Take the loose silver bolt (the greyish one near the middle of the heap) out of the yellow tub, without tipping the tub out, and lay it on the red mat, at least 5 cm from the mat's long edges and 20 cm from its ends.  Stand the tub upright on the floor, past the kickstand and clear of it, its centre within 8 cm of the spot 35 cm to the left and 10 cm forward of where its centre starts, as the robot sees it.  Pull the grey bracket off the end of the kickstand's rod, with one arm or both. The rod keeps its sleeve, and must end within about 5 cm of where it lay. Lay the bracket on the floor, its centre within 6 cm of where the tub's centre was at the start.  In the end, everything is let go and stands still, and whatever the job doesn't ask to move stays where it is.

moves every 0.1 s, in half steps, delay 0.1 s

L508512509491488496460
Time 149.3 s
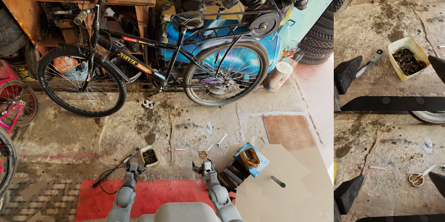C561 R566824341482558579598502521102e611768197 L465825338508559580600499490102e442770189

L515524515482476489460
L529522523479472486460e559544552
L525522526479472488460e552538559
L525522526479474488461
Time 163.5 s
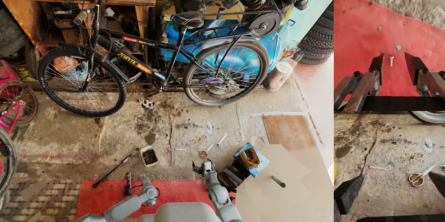C561 R566824341482558579598502521102e611768197 L486868295498599517593495537033e415767235

L520460572511502512500e541524531
L511468565511502512500e538520527
L511470565510500510500
L509470566510502510500
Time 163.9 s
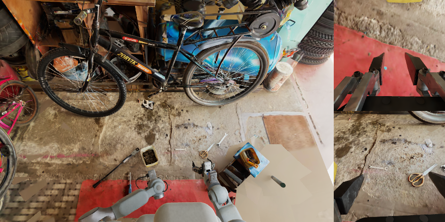C561 R566824341482558579598502521102e611768197 L490858312488596527593502536033e424772243

L511468567510502510500
L511472567509502513500
L511476569509502513500
L511480567508500511500
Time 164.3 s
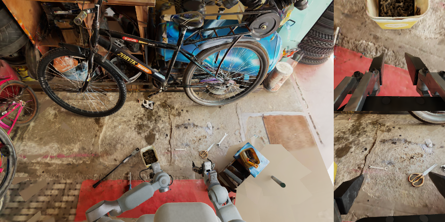C561 R566824341482558579598502521102e611768197 L491852325481592533593507535033e430774250

L509488568505500507500
L512492571e539506533
L507494568e534504530
L504496544
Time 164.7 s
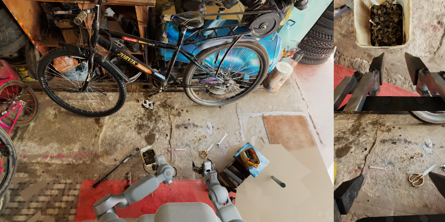C561 R566824341482558579598502521102e611768197 L493850337477590536593509535033e436775257

L502500534
L506504531
L504500534
L503500528
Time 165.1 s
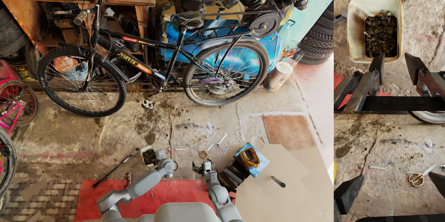C561 R566824341482558579598502521102e611768197 L494850346477590536593509535033e440775262

L504500522
L503502518
L503502516
L503500516
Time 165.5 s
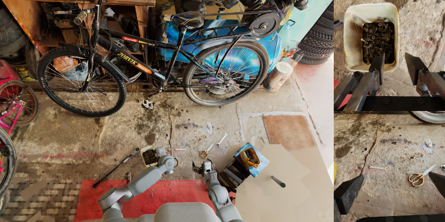C561 R566824341482558579598502521102e611768197 L494850350477590537593509536033e442774265

L505500515e500490522
L505500513e498488523
L500498508
hold
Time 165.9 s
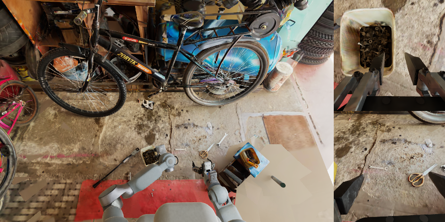C561 R566824341482558579598502521102e611768197 L495850353477590536593509536033e443773268

hold
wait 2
L496522509
L491538516
L485542515
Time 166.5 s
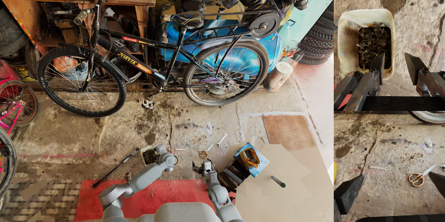C561 R566824341482558579598502521102e611768197 L495852354478590537593509535033e443772269

L491524508
L495520507
L498520509
L494522509
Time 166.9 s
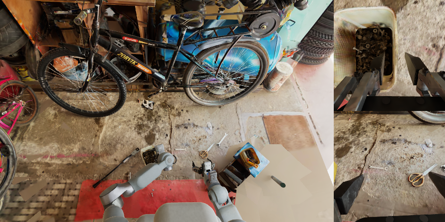C561 R566824341482558579598502521102e611768197 L493858356477590536593509535033e444772269

L493518507e499492515
L497514507e499492515
L495512507
L493514505
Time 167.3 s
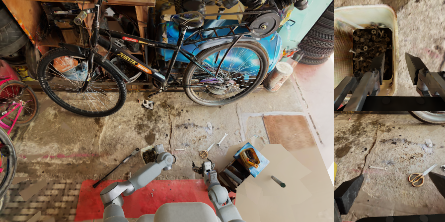C561 R566824341482558579598502521102e611768197 L492861358477590536593509535033e444771271

L497514507
L499508504
hold
hold
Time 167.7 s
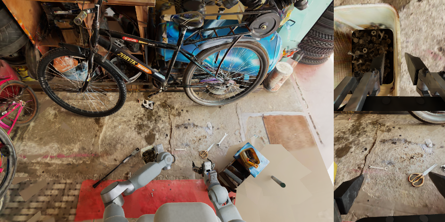C561 R566824341482558579598502521102e611768197 L491863358477590536593509536033e444771272

hold
hold
L502500500498500500467
L502500500498500500467
L500500502500500500477
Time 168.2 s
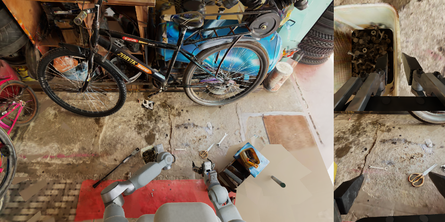C561 R566824341482558579598502521102e611768197 L491863358477590536593510536013e444771272

hold
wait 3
L500484500
L500468500
L501428504
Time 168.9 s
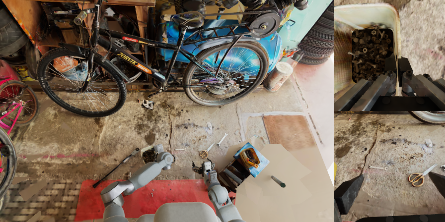C561 R566824341482558579598502521102e611768197 L491863357477591535593510536003e444771272

L505392515
L508414521
L508454523506502497498
L502486512
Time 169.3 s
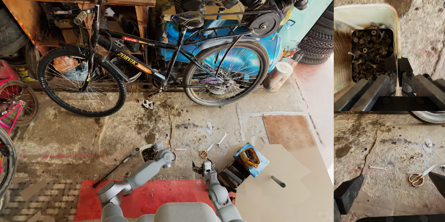C561 R566824341482558579598502521102e611768197 L492851357477591535593510535003e441770272

L498490509
L500488510
L500488510
L500488508
L502490508
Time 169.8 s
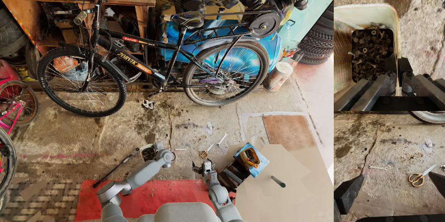C561 R566824341482558579598502521102e611768197 L491850358477591535593510535003e440770272

L501494506
hold
hold
hold
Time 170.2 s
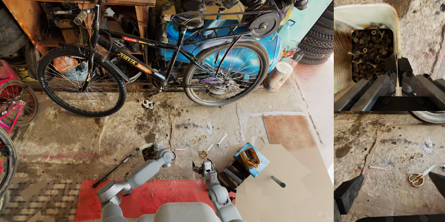C561 R566824341482558579598502521102e611768197 L492849358477591536593510535003e440769272

L471494508
L443486513
L420482519
L450488514
L460494512
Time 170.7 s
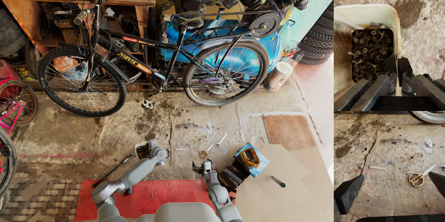C561 R566824341482558579598502521102e611768197 L481847361476590536593510535003e433767271

L452498513
L422496519
L442496515
L451500511
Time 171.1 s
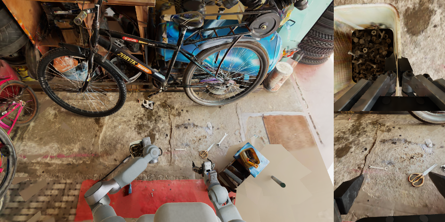C561 R566824341482558579598502521102e611768197 L471846364477590536593510535003e427764270

L445504513
L418502518e455470498
L438498514e466472504
L447498512
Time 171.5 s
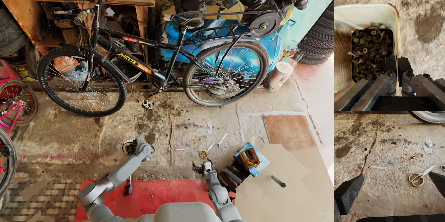C561 R566824341482558579598502521102e611768197 L462847366478591536593509534003e422761269

L445502513
L419504515
L435500512
L444498515
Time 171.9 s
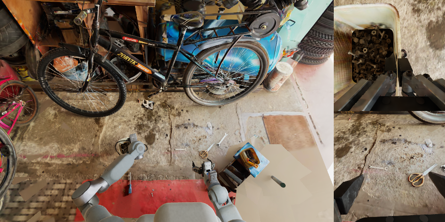C561 R566824341482558579598502521102e611768197 L449847369477591536593510534003e416756269

L442500517
L416500518e466464502
L431498513e473468505
L439498514
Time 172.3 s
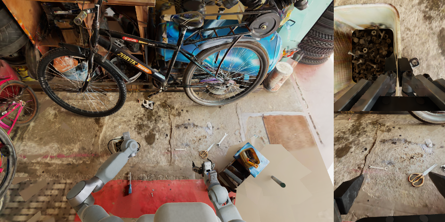C561 R566824341482558579598502521102e611768197 L440847371479591536594509534003e412753269

L442502515
L418502516
L429500510
L435500511
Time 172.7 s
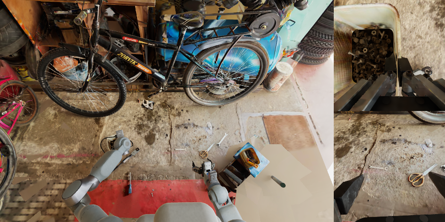C561 R566824341482558579598502521102e611768197 L428847374478591536594509534003e408748269

L438502516e481468510
L416498518e478462512
L427494512501496504498
L433502511
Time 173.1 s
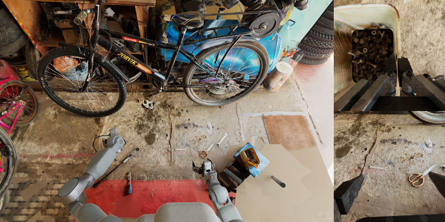C561 R566824341482558579598502521102e611768197 L419847377479591536594508534003e406744271

L438514514
L418514516
L432506509501494504498
L462524503e503490516
